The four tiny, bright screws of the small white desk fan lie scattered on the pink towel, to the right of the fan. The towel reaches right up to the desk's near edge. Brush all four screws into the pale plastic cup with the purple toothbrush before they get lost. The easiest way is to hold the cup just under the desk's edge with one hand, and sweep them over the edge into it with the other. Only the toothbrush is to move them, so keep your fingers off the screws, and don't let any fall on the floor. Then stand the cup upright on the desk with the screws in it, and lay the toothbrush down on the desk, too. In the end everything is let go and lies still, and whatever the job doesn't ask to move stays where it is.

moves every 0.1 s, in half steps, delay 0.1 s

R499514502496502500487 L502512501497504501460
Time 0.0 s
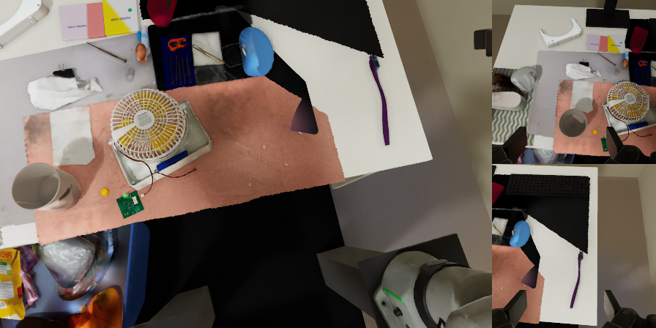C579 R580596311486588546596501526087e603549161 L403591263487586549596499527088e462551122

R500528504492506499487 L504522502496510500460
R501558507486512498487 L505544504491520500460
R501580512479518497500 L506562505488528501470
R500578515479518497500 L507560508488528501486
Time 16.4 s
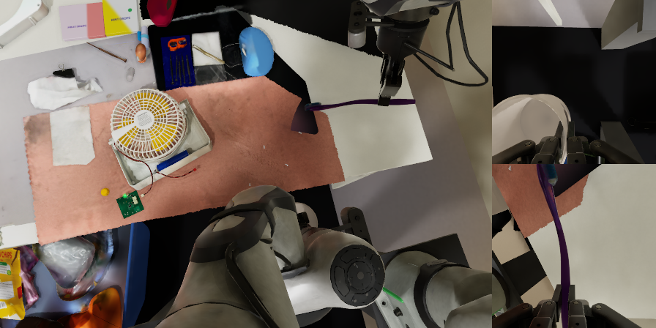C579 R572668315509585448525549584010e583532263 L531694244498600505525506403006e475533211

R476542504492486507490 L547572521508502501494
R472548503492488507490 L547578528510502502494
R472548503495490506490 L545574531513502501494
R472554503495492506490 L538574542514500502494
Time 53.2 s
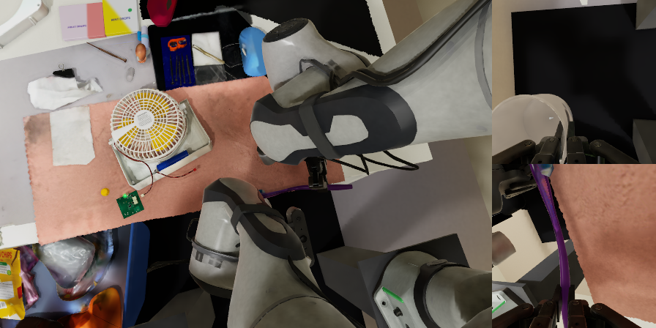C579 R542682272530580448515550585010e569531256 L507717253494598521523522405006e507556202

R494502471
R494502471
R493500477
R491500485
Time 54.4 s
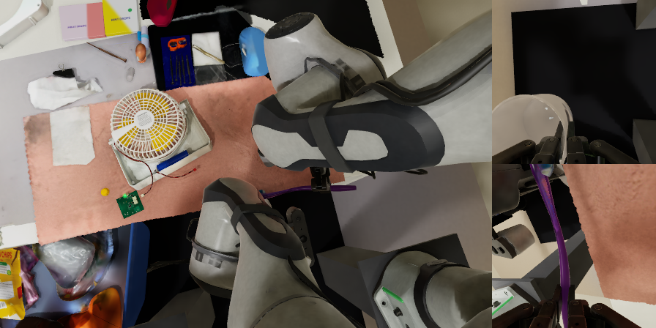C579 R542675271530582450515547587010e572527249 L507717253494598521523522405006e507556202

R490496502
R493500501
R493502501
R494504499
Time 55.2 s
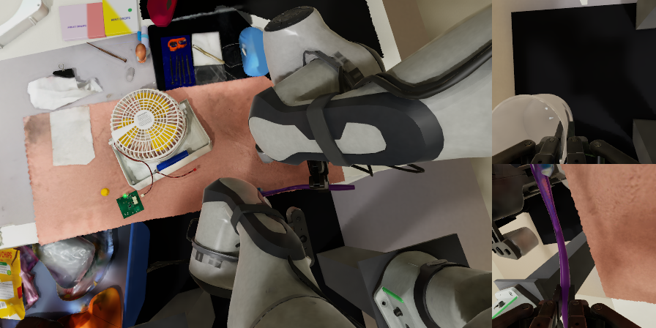C579 R541674271529581449517549586010e572527249 L507717253494598521523522405006e507556202

hold
hold
hold
hold
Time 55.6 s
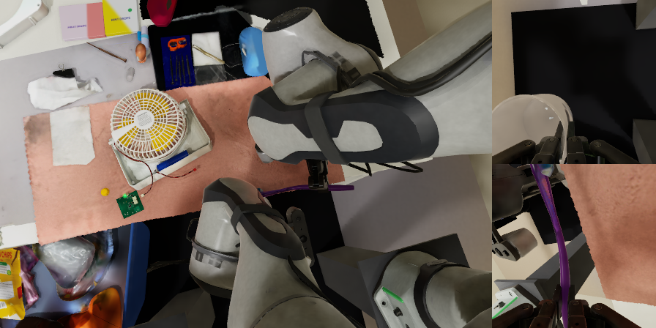C579 R541675271529580448517549585010e572527250 L507717253494598521523522405006e507555202

hold
R506494511
R510490522
R522478547 L505496485496500498494
R536470567 L510494469490500498494
R535472562 L510492469490500498494
R543476566504504495490 L514472454485500495494
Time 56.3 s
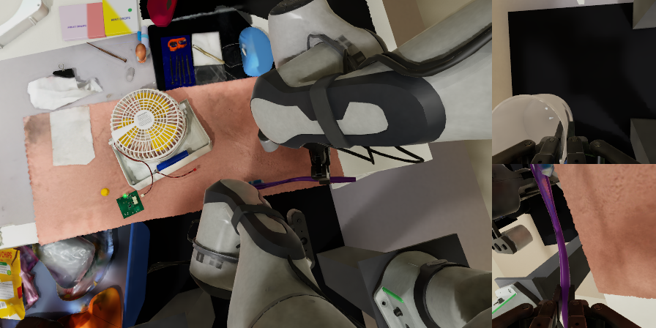C579 R542672277527581447517550585010e573527250 L508718250494598519523520405006e505555203

R548478564506508492490 L518452445481498494494
R546484554506506492490 L517448444484498493494
R546490545509514491490 L509422456485496493494e369404542
R545496536511518490490 L496404465489496495494
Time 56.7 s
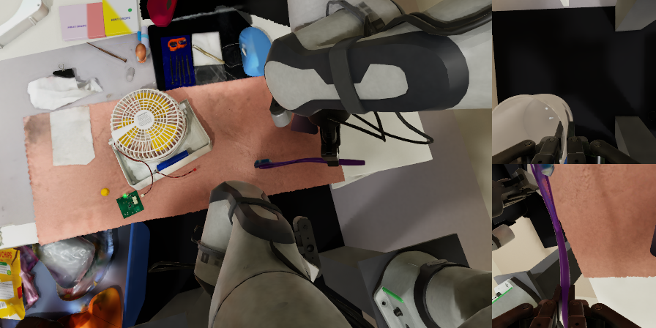C579 R546669285524581447522549584010e574527251 L511715244496599511523512403006e495547211

R543500531513524486490 L489396466489494495494
R542500528516528485490 L486386474491494496494
R540502529517528486490 L479384478493492497494
R538502528517530486490 L476386476492492499494
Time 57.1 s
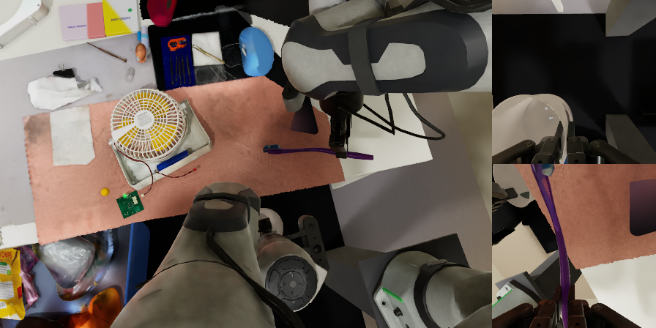C579 R550669289520582446533546582010e576527252 L513702242498600506524507403006e476535213

R532502521516524490490 L478412475495494498494
R533500519516524490490 L478416475496496498494
R532502517518526490490 L482416477496494498494
R535502516518530489490 L486408478496494498494
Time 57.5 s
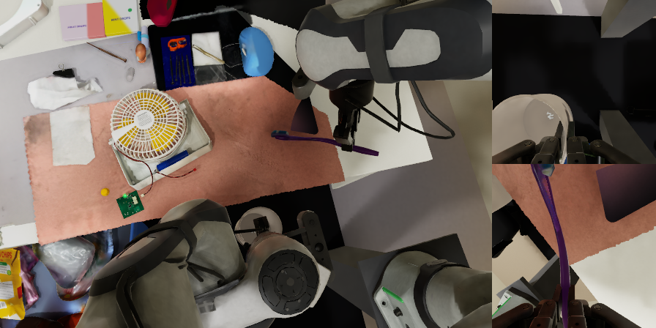C579 R553670292517583447545541579010e577527253 L511688241499600503526503404006e461526203

R530500511516526490490 L490420482
R531500510516528490490 L486414492501494498494
R532500512518530490490 L482412492499492497494
R534500513518534489490 L482406492497490497494
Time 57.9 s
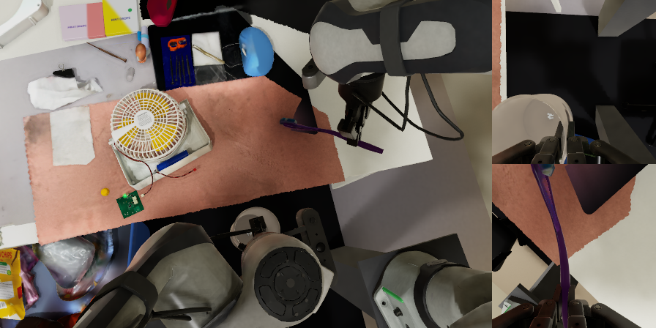C579 R557671295514585449556536575010e579527252 L508676241498600501528501404006e454521187

R536500512520536489490 L468410503498488495494
R536500512519538491490 L457418513499484493494
R534500511519538491490 L448426518499484493494e442510406
R533500510518536490490 L440438521499482493494e453512415
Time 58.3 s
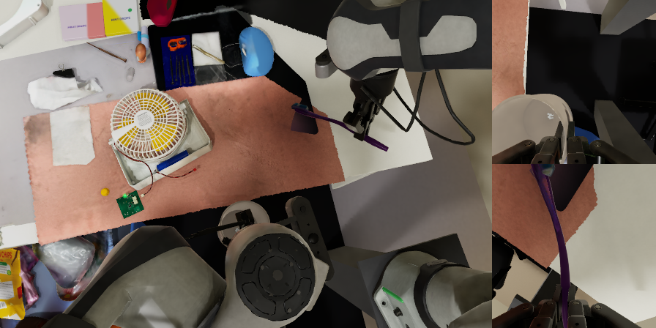C579 R561672299510587452568529567010e581526251 L502664244497600500532501405006e446521174

R528500511518536490490 L436446526501482494494
R526500510518536490490 L432450529501480494494
R521498507514530493490 L451462522501484494494
R522498505514530493490 L447468520501484492494
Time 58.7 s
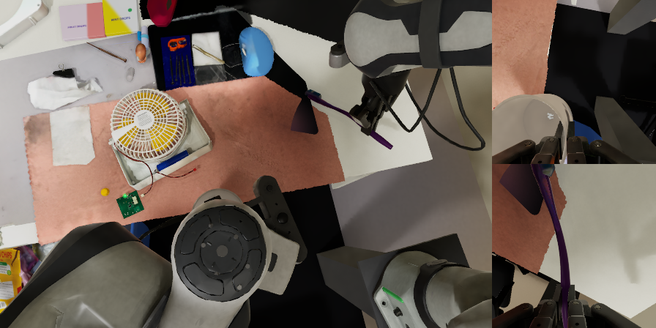C579 R565672302507589456579522557010e582526250 L491656249497600499540501408006e441522164

R525498509516532494490 L442472522501484492494
R526500510517534492490 L429472525501482494494
R522498505514528493490 L443478520502484495494
R523498504514528493490 L437482522504484495494
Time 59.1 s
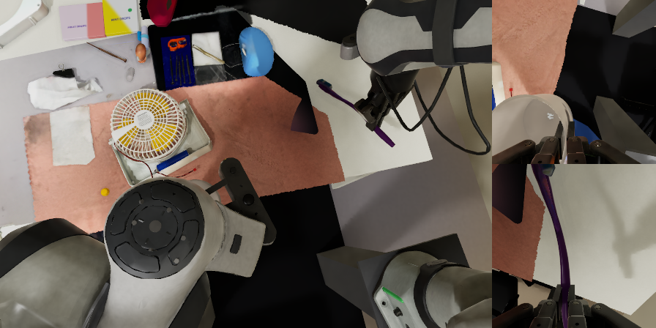C579 R568673304504591459586517547010e583526250 L482652253499600499548499412006e439524159

R522498505517530492490 L432486520504484495494
R525498509517534492490 L420488521504482495494
R522496505514528493490 L433490516504486495494
R524496506514530493490 L431490517504484495494
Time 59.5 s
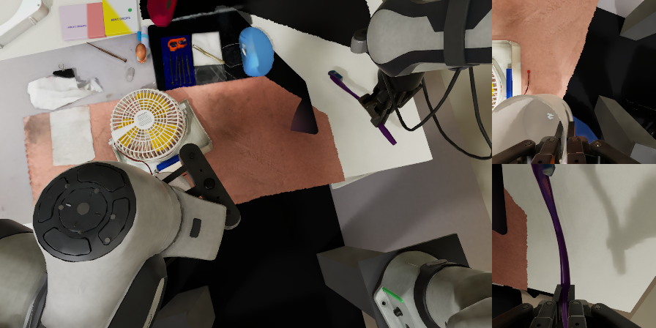C579 R571673307502593463592512537010e585525249 L471651256501600500555500416006e439525156

R523496508516532494490 L428490518504484495494
R525498509517534492490 L419490523504482495494
R523496504514528493490 L434492519504486495494
R523496504514530493490 L432492520504484495494
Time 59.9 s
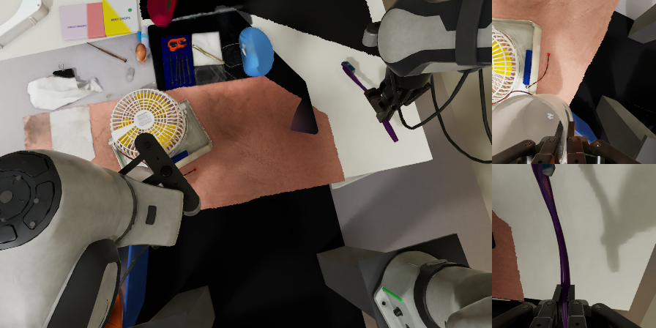C579 R574674309501594467596508525010e586525248 L459650259502600501562500421006e439525154

R524496506514530493490 L429492521505482494494
R526496510517534492490 L420492525507482494494
R522496505514528493490 L434492525507484494494
R520500505514526493490 L432492529509484495494
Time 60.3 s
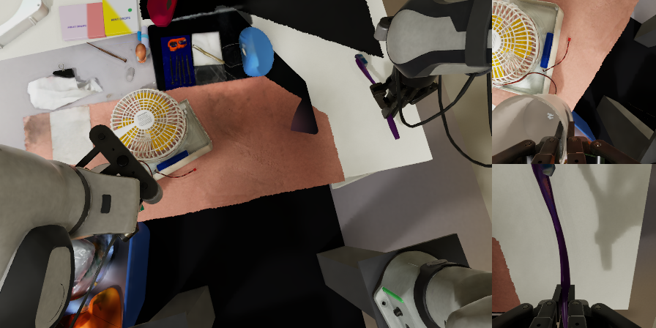C579 R577675312500596471599504513010e586525248 L447650261504600501568498427006e440525154

R519502502513524495490 L430492534509484495494
R518506504513526495490 L419492538509482495494
R517504501511522494490 L433494536508484497494
R512512497509516495490 L430506534508484497494
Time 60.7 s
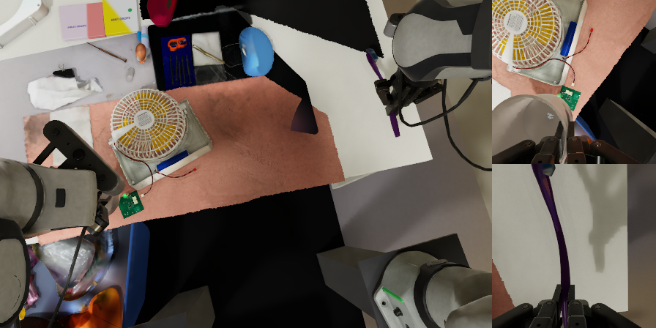C579 R580676313499597475600502503010e587525247 L436649263505600504574499433006e441525154

R508520497508512497490 L425518534509484495494
R506530496508510497490 L414528534509482495494
R506528496505510498490 L430528528506484496494
R506534496503508497490 L430542523506484496494
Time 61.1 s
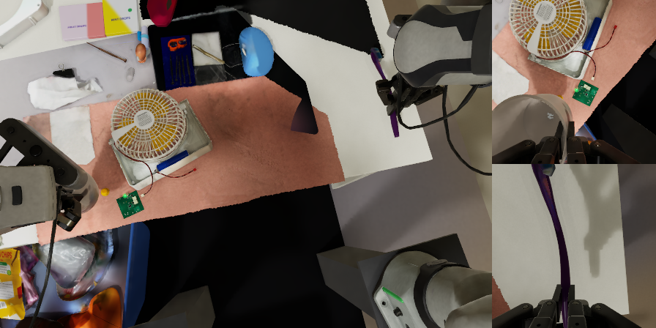C579 R581677314499597477600501500010e587525248 L425650265508599509579500439006e441525155

R505534498503508497490 L434550520506486496494
R503534499503508497490 L434554520506486496494
R503528499503506499490 L450546514504490495494
R501522498503506499490 L464548512503490497494
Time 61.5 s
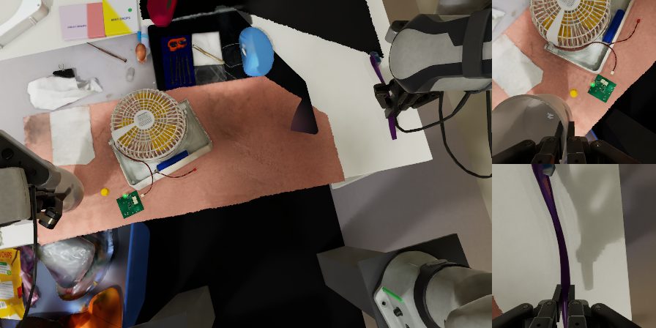C579 R581681313499597477600500499010e587526251 L416655265509599512583499444006e439523161

R500518500504506500490 L475546513503492497494
R501516503504506500490 L480546515503492497494
R501514503504504500490 L485546513503492497494
R500512500 L492538514503494497494
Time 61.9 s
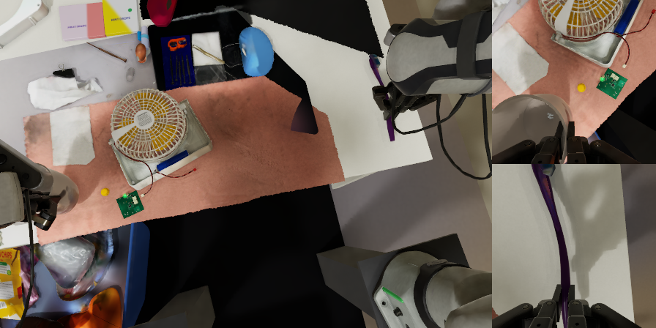C579 R581683313499597477600500498010e586527253 L412660265509599513584499445006e438522167

R500512500 L496534514503494499494
R500514500 L500530515503494499494
R500514500 L502530516503494497494
R500516500 L502532514503494497494
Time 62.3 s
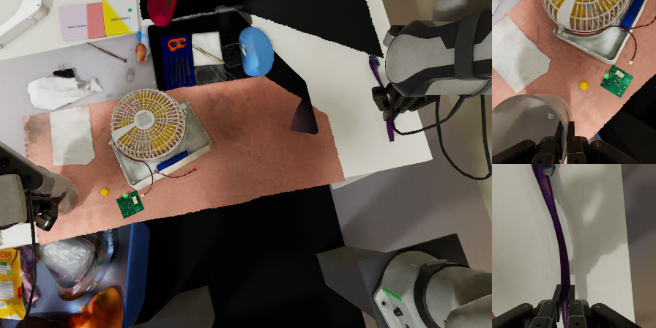C579 R581684313499597477600500498010e586527254 L410663265509599513584499446006e436521171

R500512500 L501526513503496497494
R500512500 L501526513
R500512500 L501524513
R498512499 L501520513504494500494
